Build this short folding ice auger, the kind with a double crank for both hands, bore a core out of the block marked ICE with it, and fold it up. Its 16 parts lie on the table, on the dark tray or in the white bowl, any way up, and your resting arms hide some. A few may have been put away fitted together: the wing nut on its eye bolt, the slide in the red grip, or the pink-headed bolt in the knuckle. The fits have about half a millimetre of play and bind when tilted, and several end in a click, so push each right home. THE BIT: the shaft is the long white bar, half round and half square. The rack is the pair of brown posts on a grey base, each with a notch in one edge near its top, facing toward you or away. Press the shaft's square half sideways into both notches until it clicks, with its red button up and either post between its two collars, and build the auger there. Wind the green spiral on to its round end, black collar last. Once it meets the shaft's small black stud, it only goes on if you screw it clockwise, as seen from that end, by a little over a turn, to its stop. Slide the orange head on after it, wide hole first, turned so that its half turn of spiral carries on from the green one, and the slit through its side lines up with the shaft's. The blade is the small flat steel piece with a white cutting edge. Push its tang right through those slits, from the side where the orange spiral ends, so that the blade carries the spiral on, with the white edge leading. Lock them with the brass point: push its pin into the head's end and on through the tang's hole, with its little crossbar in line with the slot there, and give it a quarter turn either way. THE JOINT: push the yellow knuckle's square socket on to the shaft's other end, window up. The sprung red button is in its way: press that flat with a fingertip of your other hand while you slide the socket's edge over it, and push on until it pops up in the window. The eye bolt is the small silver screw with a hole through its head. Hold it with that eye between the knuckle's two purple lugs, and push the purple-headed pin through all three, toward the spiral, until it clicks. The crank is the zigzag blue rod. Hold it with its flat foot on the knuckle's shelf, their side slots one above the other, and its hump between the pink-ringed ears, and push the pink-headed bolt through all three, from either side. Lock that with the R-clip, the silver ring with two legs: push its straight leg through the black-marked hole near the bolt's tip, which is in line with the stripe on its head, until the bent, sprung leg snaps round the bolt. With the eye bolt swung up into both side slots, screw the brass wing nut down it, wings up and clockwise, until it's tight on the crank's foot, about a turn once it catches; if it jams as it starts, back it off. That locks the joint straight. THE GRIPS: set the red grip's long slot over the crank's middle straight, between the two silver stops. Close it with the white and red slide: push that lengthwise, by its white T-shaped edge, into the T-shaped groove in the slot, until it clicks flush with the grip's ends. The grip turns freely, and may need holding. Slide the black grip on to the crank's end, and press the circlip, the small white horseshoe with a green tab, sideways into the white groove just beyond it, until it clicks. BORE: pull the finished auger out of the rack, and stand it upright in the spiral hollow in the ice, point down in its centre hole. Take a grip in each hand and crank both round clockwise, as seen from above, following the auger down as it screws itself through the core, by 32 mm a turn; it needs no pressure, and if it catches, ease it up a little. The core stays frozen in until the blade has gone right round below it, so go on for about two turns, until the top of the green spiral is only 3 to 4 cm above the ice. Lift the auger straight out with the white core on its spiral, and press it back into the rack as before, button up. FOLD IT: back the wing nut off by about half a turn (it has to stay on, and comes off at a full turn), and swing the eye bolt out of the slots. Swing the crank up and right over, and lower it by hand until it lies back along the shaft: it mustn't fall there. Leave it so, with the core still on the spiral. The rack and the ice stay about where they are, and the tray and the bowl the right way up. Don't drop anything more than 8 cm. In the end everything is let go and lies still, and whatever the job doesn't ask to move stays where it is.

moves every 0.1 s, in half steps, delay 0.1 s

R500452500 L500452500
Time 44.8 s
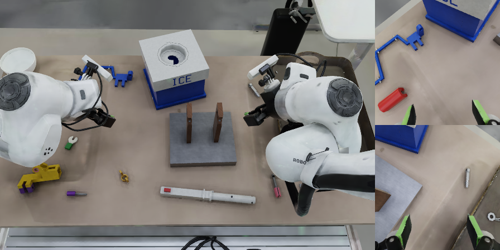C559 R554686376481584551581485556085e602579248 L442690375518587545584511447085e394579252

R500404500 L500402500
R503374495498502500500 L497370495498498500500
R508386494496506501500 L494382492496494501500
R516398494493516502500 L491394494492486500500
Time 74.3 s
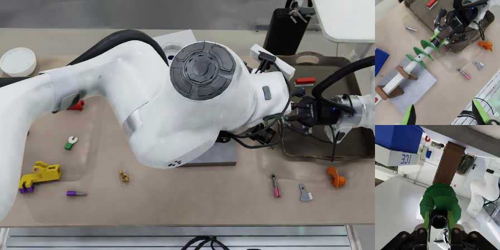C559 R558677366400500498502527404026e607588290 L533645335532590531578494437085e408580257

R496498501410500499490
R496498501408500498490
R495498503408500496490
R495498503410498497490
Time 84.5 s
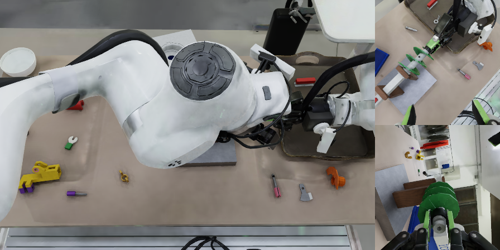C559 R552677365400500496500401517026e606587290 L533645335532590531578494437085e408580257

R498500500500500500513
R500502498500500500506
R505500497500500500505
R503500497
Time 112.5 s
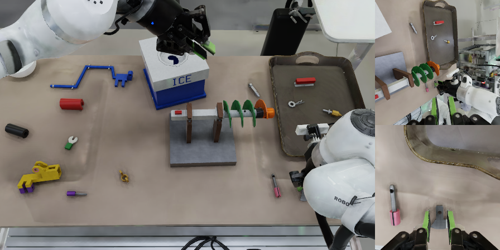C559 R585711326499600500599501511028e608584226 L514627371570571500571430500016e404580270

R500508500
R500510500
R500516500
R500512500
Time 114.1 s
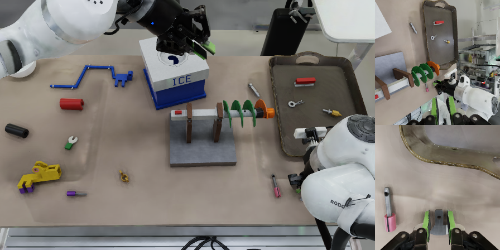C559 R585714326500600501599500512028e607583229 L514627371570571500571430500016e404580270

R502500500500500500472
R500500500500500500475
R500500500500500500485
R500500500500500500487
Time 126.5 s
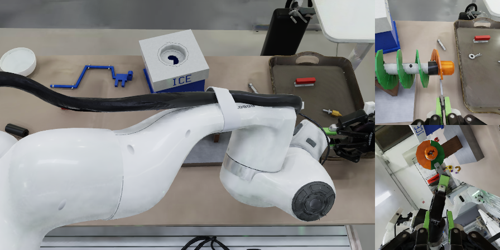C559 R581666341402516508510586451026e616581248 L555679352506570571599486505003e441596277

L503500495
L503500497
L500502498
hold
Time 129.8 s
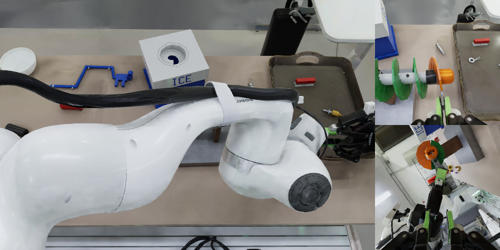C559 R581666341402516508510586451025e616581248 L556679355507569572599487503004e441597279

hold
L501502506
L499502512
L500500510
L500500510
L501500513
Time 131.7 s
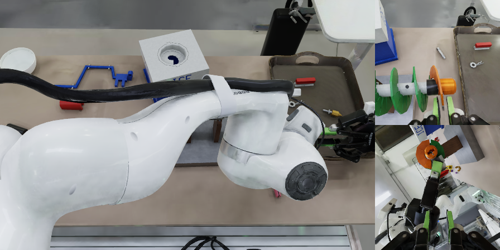C559 R581666341402516508510586451025e616581248 L555679360507569572599487503017e442598280

hold
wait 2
R524516518526498494500 L497478479
R549532536551496486500 L496458458
R561544548554496482500 L488454454494506509500
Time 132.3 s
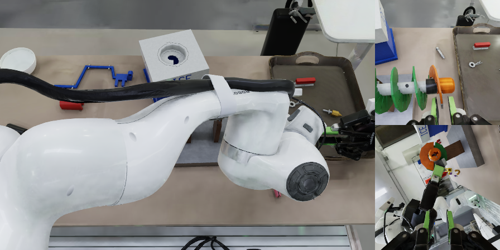C559 R587669344402519511515594469025e616581252 L556675356507569572599487503017e440597279

R553540544554492482500 L483468467486514517500
R555538544556492483500 L479488493475526525500
R558538543554492482500 L477490501470536532500
R555540544554490480505 L477492501466540531500
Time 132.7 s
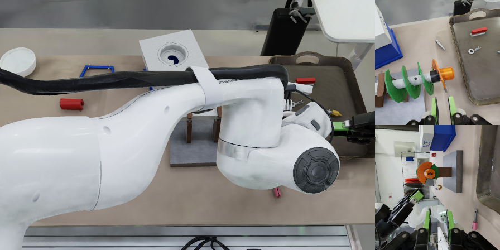C559 R597676352405526515527596505025e615581265 L552671352506578562599502489017e436593278

R555538544554490480505 L480492499466542529500
R555536544552490480500 L480494497467544525500
R556538542552488480500 L480494497466544523500
R555538544551486477500 L480492499466546521500
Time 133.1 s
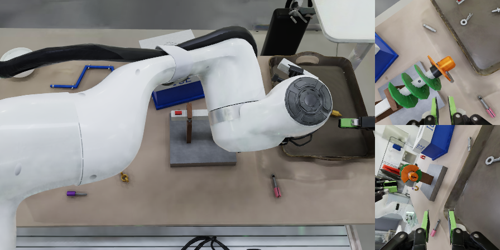C559 R609684361408534520539580545031e613584279 L547670352504592539588515455017e434593282

R555538546551486477500 L480490499467546517500
R555538546551484477500 L480492497466546512500
R557538545549484475500 L480492497464548512500
R557540545549482475500 L489494502480528507500
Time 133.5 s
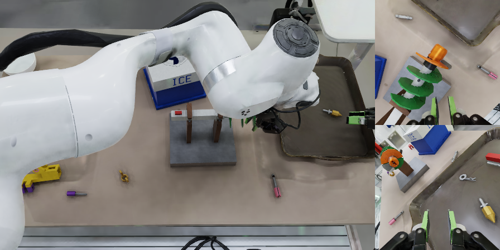C559 R623693372413542526544543579031e614589292 L542668351502599511561507421017e433596288

R553538544549482475500 L500496502496506501500
R555540544548480472500 L504500493
R557540547546480472500
R530522530524488485500 L497500503
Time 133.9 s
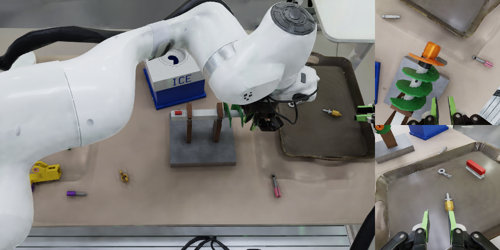C559 R635700381418549530536502593031e616594300 L542668351502600508558506419017e434598290

R506510508505496497500
R496498499
hold
hold
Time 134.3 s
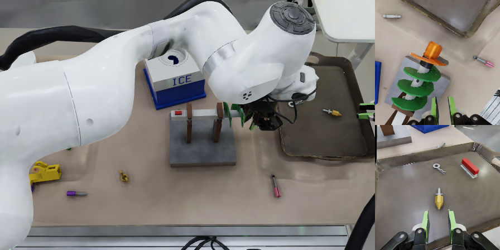C559 R636701382418549530535500594031e616596302 L542668352502600509559506419017e434597290

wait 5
R478514507
R459524515
R466522514
R477516511500502498500
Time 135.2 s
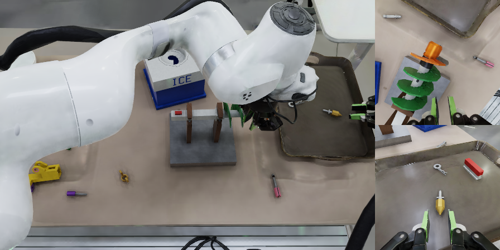C559 R630705383418550529534500594031e615596303 L542668352502600509559506419017e434597290

R482510508
R473514508
R480510507
R488506505
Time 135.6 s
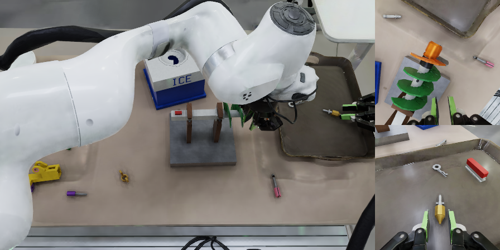C559 R625708385419551529534500594031e613597304 L542668352502600509559506419017e434597290

R490506506
R486508505
R493506504
R493504502
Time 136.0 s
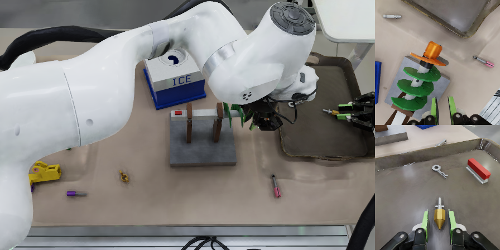C559 R623709386419551530534500594031e612597304 L542668352502600509559506419017e434597290

R491506504
R486508505
R490506506
R497502503
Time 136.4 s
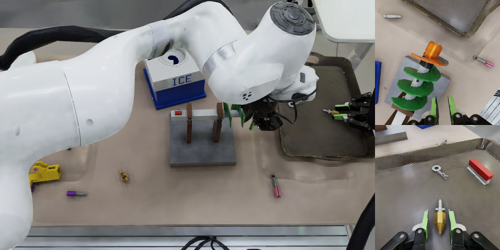C559 R621710387419551530534500594031e612597304 L542668352502600509559506419017e434597290

hold
hold
hold
R500500500500502500469
R500500500500502500469
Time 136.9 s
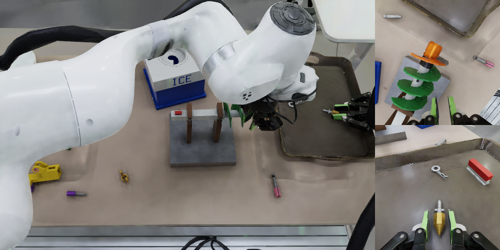C559 R621711387419550530535500594029e612597305 L542668352502600509559506419017e434597290

R500498500500500500472
R500498500500500500481
R500498500500500500482
R500500498498500500482
R500500498
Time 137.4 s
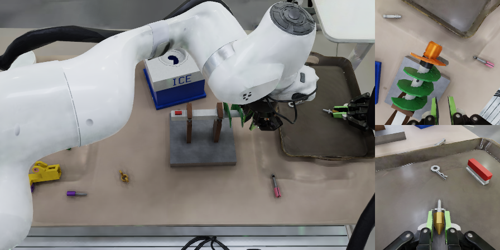C559 R621711387419550530535500594018e612597304 L542668352502600509559506419017e434597290

R500500500
hold
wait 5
R500476500
R500454500
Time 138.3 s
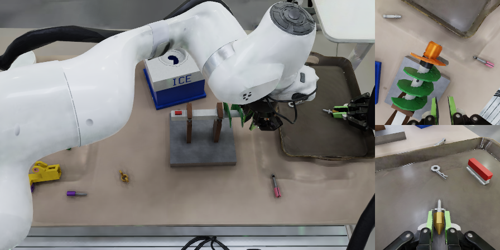C559 R621710387419551530535500594018e612596303 L542668352502600509559506419017e434597290

R500440498
R499446496
R499476496
R499496498
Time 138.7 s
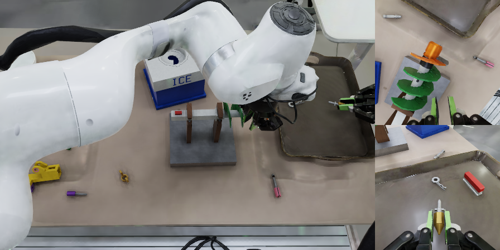C559 R622699387419551530535500594018e612592298 L542668352502600509559506419017e434597290

R499508498
hold
hold
hold
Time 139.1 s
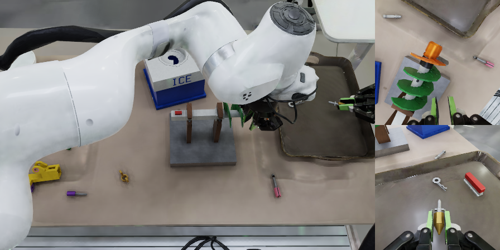C559 R621699387419551530535501594018e612592298 L542668352502600509559506419017e434597290

hold
R476488488480496514490
R452478478459492527490
R444474476448486527490
R447476479447486524490
R446472475448486520490
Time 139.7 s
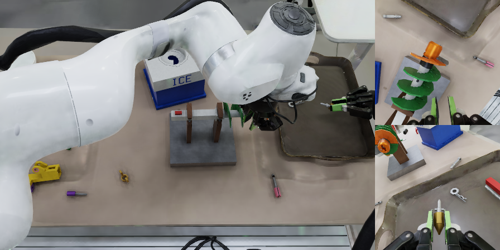C559 R609694382409541508525539589018e612596302 L542668352502600509559506419017e434597290

R451472474448486518490
R448472475447484516490
R448472477445482514490
R448474477446480510490
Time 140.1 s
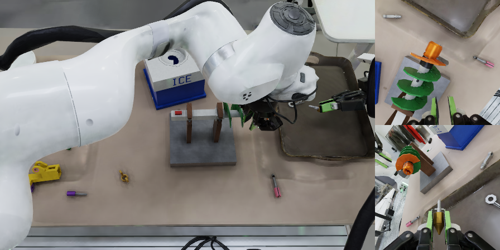C559 R598688376405528483510573567018e611600308 L542668352502600509559506419017e434597290

R448472475447478508490
R448472475447476506490
R450474476448476504490
R450474478449474500490
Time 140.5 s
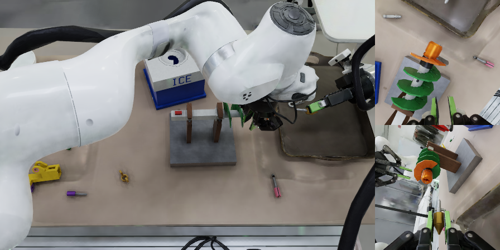C559 R587683371408514463498592538018e609605314 L542668352502600509559506419017e434597290

R450472476449472498490
R454482487467480498490
R460492495486492499490
R467496498
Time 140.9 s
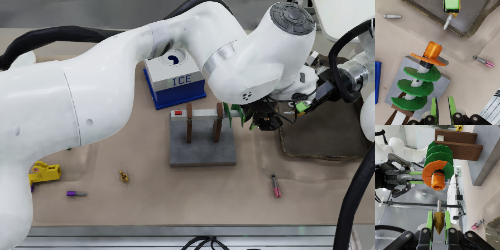C559 R576679368416501446495599509018e605610318 L542668352502600509559506419017e434597290

R466494498
R476500498
R490502500
R504500499
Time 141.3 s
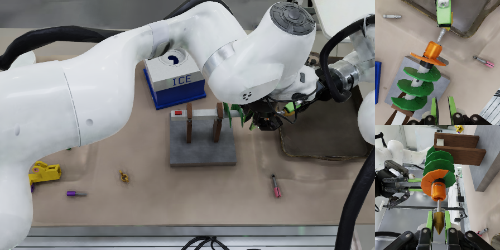C559 R571678367416501446496600509018e604609317 L542668352502600509559506419017e434597290

R504498499
hold
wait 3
R496498501498498500490
R490496500499496498490
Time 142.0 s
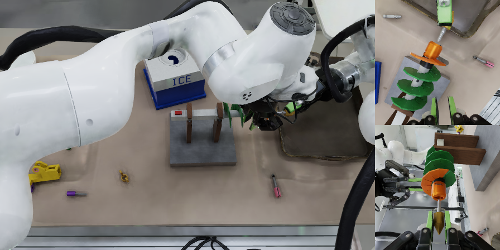C559 R571678367416501446496600508018e604609317 L542668352502600509559506419017e434597290

R485498501
R485500501
R487502501
R487500501
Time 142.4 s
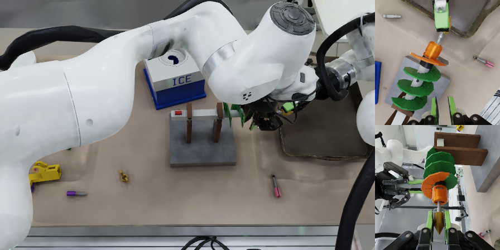C559 R568678367417501444496600508018e603608317 L542668352502600509559506419017e434597290

R485500501
R485500501
R485500501
R485500501
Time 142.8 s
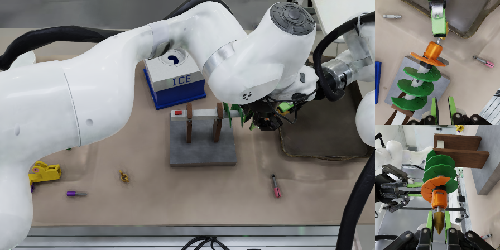C559 R565677367417501444497600508018e602608317 L542668352502600509559506419017e434597290

R489500502
R496500501
hold
hold
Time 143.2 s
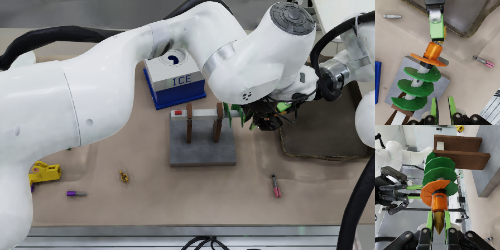C559 R564677367417501445497600508018e601607316 L542668352502600509559506419017e434597290

R496500501
R494500501498502500490
R490500498
R490500498
R492500500
R496500501
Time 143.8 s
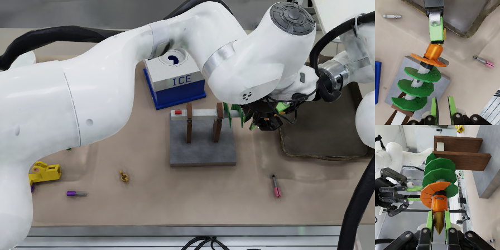C559 R563677367416501445497600507018e601607316 L542668352502600509559506419017e434597290

R494500501
R494500501
R496500501
R496500501
R496500501
R496500501
R496500501
R496500501
R496500501
R496500501
R496500501
R494500501513502499490
R494498499523504499490
R493496496527504498490
R493498496527502500490
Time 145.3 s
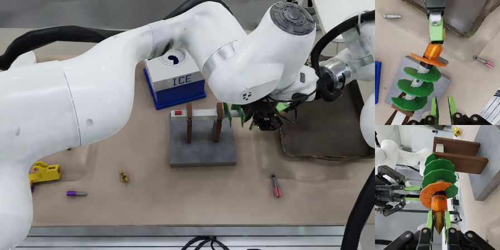C559 R563677367415508447498598518018e601604313 L542668352502600509559506419017e434597290

R492500498526500502490
R494500499526500502490
R494498499527500500490
R492498498527500500490
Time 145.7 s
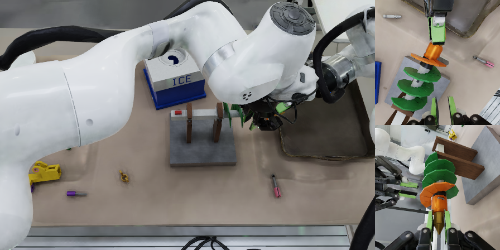C559 R563677366415519451497592540018e601598307 L542668352502600509559506419017e434597290

R492498498527500500490
R492500498526500502490
R492500498526500502490
R492498498526500502490
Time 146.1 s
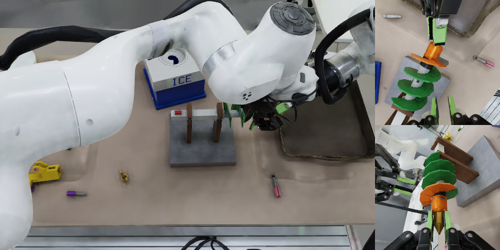C559 R563677366415528455497582557018e601594302 L542668352502600509559506419017e434597290

R492498498514502501490
R492498498
R494500499
R494500501
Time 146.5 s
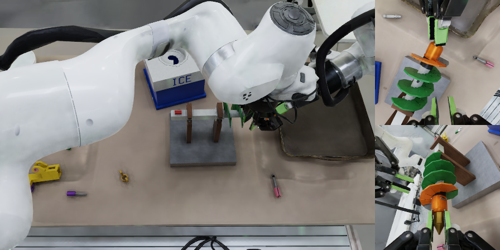C559 R563677366415531458498578563018e602592298 L542668352502600509559506419017e434597290

R494500501
R494500501
R494498501
R494498501
R494498501
R494498501
R494498501
R494498501
R494498501
R494498501512498501490
R494498501522498501490
R493498496527500500490
R493498496526502502490
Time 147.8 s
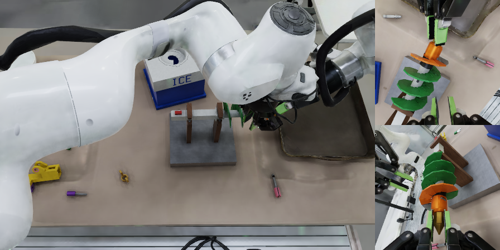C559 R563677366415536462497569572018e602590295 L542668352502600509559506419017e434597290

R492500498526500502490
R492498498526500502490
R492498498524500502490
R493498496526500502490
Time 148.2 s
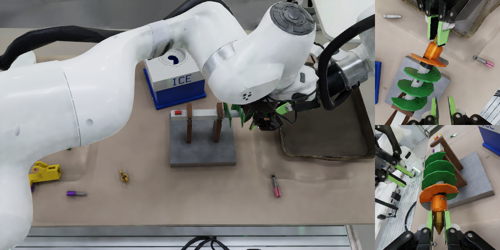C559 R563676366414541469496555583018e603586288 L542668352502600509559506419017e434597290

R492500498526500502490
R492498498526500502490
R492498498526500502490
R492498498526502502490
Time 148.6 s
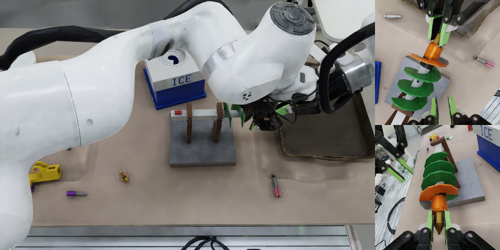C559 R563676366414547479496536593018e604583280 L542668352502600509559506419017e434597290

R493498496526502502490
R493500496526500502490
R492500498526500502490
R492500498526500502490
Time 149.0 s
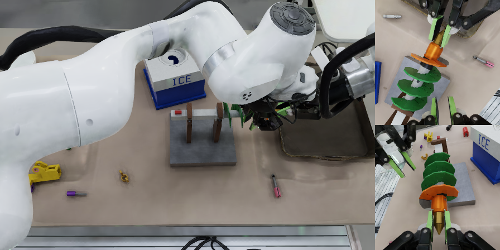C559 R563676366414549488497519598018e605581273 L542668352502600509559506419017e434597290

R492498498526500502490
R492498498527500500490
R492500498526500502490
R493500496526500502490
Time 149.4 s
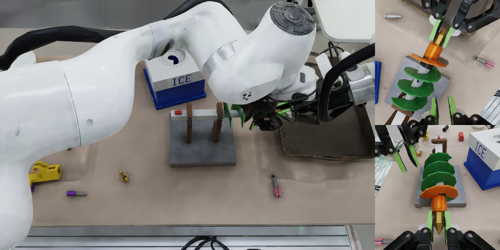C559 R563676365414550499497497600018e607580266 L542668352502600509559506419017e434597290

R493498496514500501490
R492498498
R492498500
R492500500
